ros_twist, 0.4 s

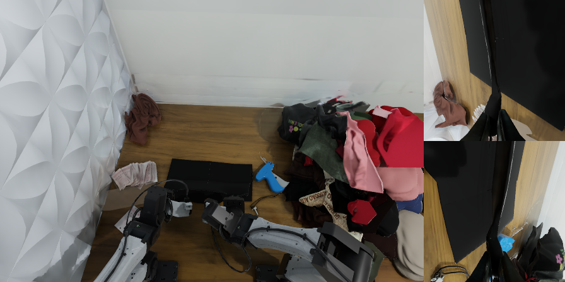R 237 -55 84, 81 -9 -58, 59 7 81, 9. L 254 182 78, 78 -9 -61, -61 8 -79, 9. Camera -102 19 932, 57 2 -82, 4 -100 1

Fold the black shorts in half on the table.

right_twist: {linear: {x: -0.009, y: 0.000, z: -0.019}, angular: {x: 0.00, y: -0.02, z: 0.00}}
right_gripper: {position: 0.000}
left_twist: {linear: {x: -0.007, y: 0.000, z: -0.014}, angular: {x: -0.02, y: -0.05, z: 0.00}}
left_gripper: {position: 0.000}
